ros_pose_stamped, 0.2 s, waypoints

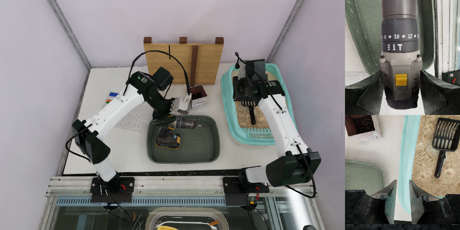R 333 -263 253, 65 7 -75, 11 -99 0, 21. L 218 42 231, -15 -50 -85, -98 16 8, 52. Camera -177 -3 949, 51 3 -86, 0 -100 -3
right_pose: {position: {x: 0.3330, y: -0.2631, z: 0.2527}, orientation: {x: -0.935, y: -0.053, z: -0.350, w: 0.019}}
right_gripper: {position: 0.0211}
left_pose: {position: {x: 0.2176, y: 0.0416, z: 0.2308}, orientation: {x: 0.633, y: -0.726, z: 0.143, w: 0.229}}
left_gripper: {position: 0.0523}

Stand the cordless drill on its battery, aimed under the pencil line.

right_gripper: {position: 0.0220}
left_pose: {position: {x: 0.2160, y: 0.0303, z: 0.2666}, orientation: {x: 0.607, y: -0.726, z: 0.202, w: 0.254}}
left_gripper: {position: 0.0105}
